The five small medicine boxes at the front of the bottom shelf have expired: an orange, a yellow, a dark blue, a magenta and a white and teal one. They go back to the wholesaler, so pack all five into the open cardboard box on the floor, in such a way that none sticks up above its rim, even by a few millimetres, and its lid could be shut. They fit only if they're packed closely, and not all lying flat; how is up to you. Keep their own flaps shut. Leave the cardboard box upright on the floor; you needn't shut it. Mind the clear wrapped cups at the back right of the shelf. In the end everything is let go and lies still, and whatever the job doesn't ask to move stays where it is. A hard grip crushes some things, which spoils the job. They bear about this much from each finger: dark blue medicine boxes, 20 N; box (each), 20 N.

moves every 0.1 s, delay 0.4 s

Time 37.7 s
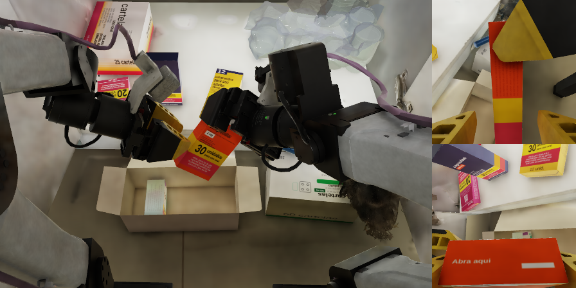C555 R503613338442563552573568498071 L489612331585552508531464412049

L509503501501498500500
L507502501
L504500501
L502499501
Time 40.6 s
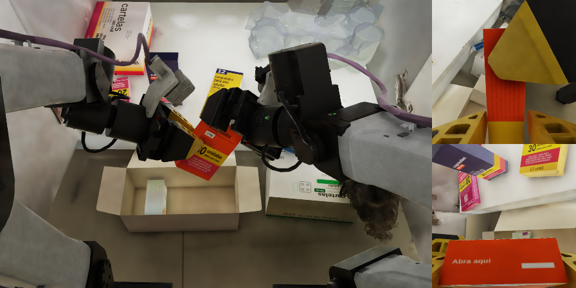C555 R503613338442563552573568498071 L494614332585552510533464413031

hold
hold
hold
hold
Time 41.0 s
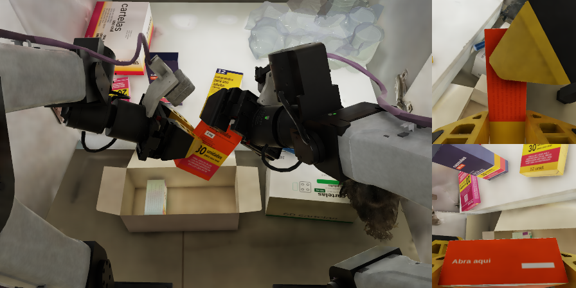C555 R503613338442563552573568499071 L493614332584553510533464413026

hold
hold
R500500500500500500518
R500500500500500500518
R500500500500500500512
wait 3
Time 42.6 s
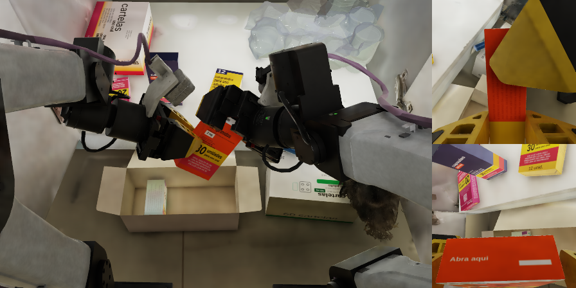C555 R505612337443563552573568498088 L493614332584553510533465412026

R526498482496479484500 L497513497499508514500
R525502480495476483500 L495519497498511520500
R525503479495476483500 L493523498498513524500
R526502480495476483500 L492527496498514526500
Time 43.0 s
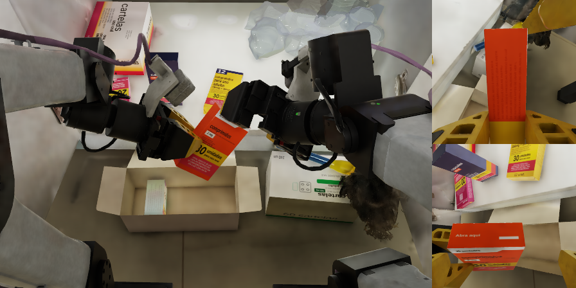C555 R515607335446567551578563500088 L494614332584553510532465412026

R524500481496476484500 L492527495498514527500
R523499482497477485500 L491526495499514526500
R515499485497483489500 L491520497498510520500
R511499487498487491500 L490519498498510520500
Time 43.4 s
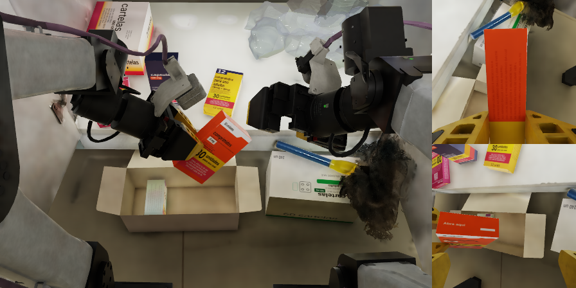C555 R525608333452578540587548512088 L494617332576565502527471408026

R509498489497490493500 L491520498498511522500
R507497492498493495500 L492521498499513523500
R505496495498496497500 L492521497499512523500
R502496496498497499500 L490518498498509520500
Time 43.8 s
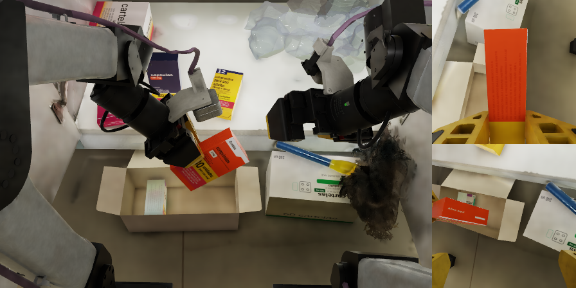C555 R532609329457585529589536528088 L493623330560580493519477405026

R501496497 L489516498498508518500
R500495498 L489515499498507517500
R500495498 L490515498498508517500
R499495498 L492512498498506515500
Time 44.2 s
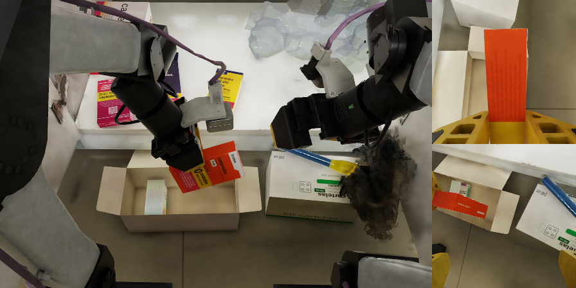C555 R534609328459587526589532532088 L494627330546588488511481403026

R499498498 L492510499498505513500
R499500498 L492509499498505512500
L492508499498503510500
L493507499498502509500
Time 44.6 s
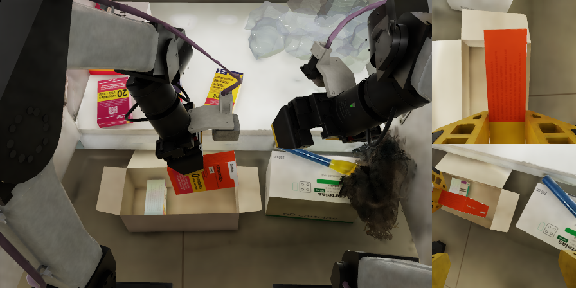C555 R534608328459588525589532533088 L493631329534593485506482402026

L493505498498501507500
L493504499498501506500
L494504499497501505500
L494504498497500505500
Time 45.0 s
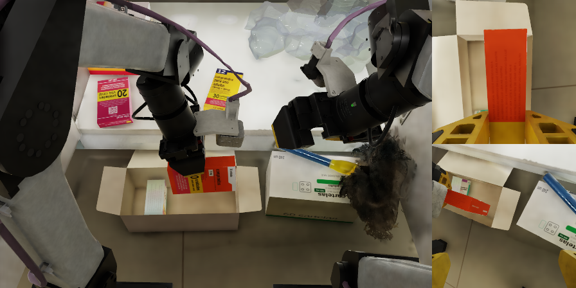C555 R534608327459588524589533533088 L493632329527595485503483401026

L495504498497500504500
L496502498498500503500
L498501499
hold
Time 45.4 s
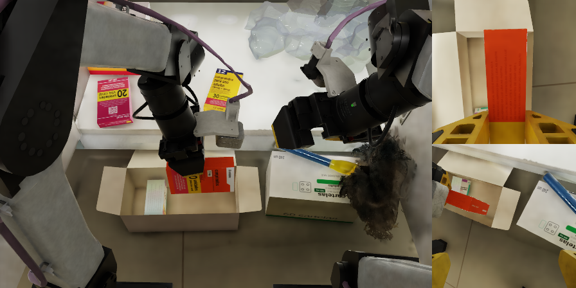C555 R534608327459588524589533533088 L492633330524596484503483402026

hold
hold
hold
L501504501
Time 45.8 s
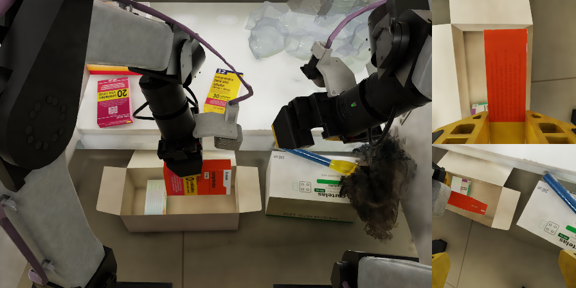C555 R534608327459588524589533533088 L491633329522596483503481402026

L502508501501500499500
L503517501502500498500
L504525501504500497500
L503534498503501497500
L504537497503501497500
L504536498503501497500
L505532499503500496500
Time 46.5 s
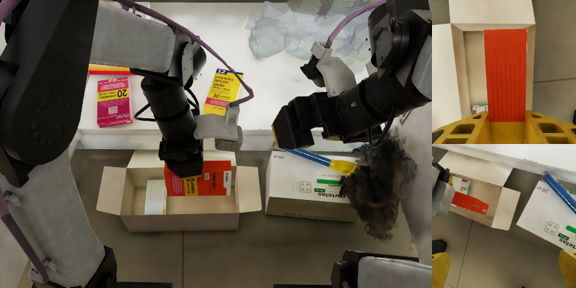C555 R534608327459588524589533533088 L491637329522596483503482402026

L505525500503500496500
L504521500502500496500
L504517499502500496500
L504515498501500497500
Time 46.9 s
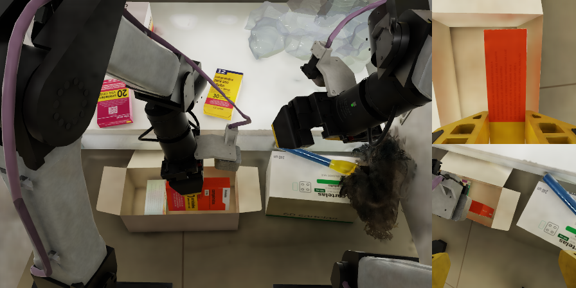C555 R534608328459588524589533533088 L491648326521596482502481402026

L504513496500500497500
L504512496500500497500
L503509496500500497500
L502509495500500497500
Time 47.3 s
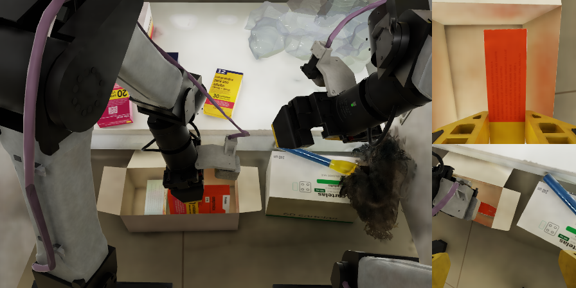C555 R534608328459588524589533533088 L491654326521596483502482402026

L503509494500500497500
L503510494
L502508494
L503505495
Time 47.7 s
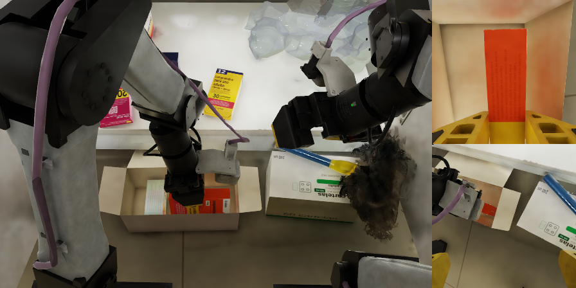C555 R534608328459588524589533533088 L491656326522596483502482402026

L503503496499499497500
L503502496
L502502495
L502502496
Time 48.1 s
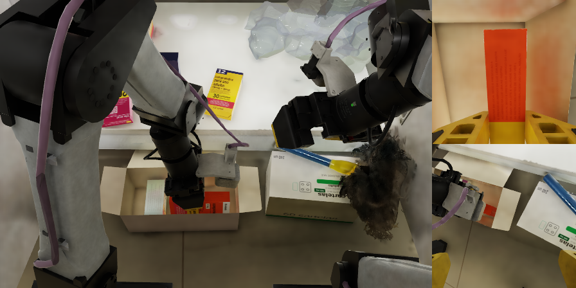C555 R534608328459588524589533533088 L491658326522596483501482402026

L502502496
L501501497
hold
hold
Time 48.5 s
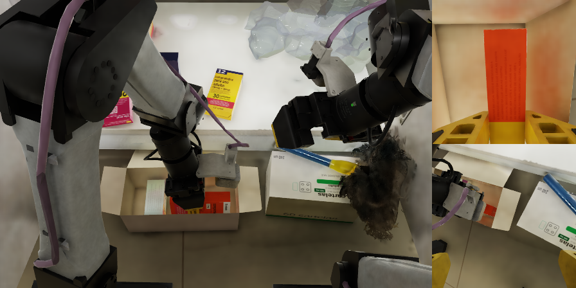C555 R534608328459588524589533533088 L491658325523596483501482402026

hold
hold
hold
L500500500500500500509
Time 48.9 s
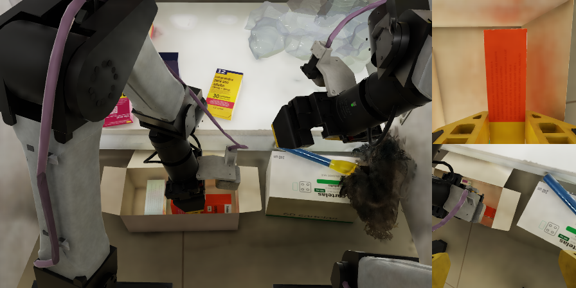C555 R534608328459588524589533533088 L492659324524595482501481402026

L500500500501500500509
L500500500500500500506
hold
hold
hold
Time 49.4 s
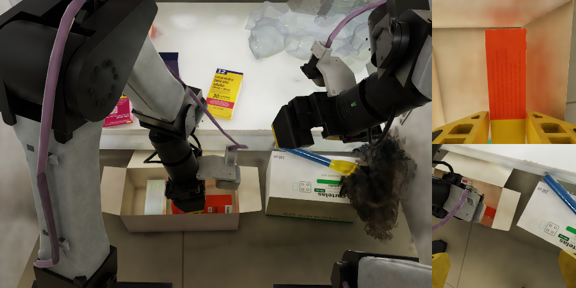C555 R534608328459588524589533533088 L492659325524595482501481402031

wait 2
L499498500
L500497501
L500491503
L501486504
L501474507
L502463510
L501452513503500500500
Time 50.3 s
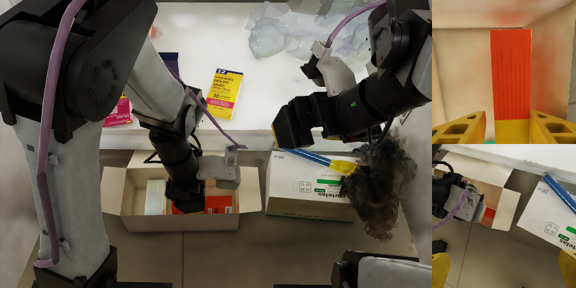C555 R534608328459588524589533533088 L492659325524595482501481402034

L500448512
L498455508
L496465503
L496478500
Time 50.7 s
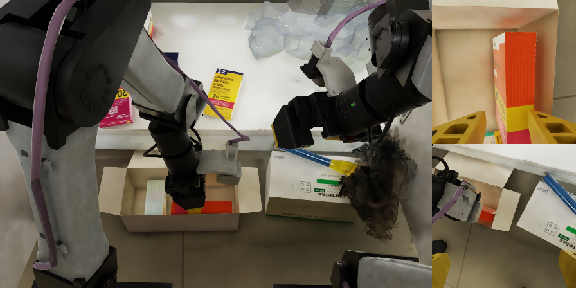C555 R534608328459588524589533533088 L493651326524595481501481402034

L496487499
L497490502
L499491505503501500500
L499491507504501499500
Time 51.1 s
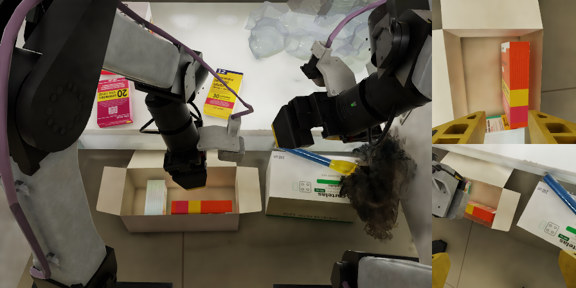C555 R534608328459588524589533533088 L493641328524595482502481402034

L500491508504501499500
L500492508504501499500
L500495506503501500500
L500498502
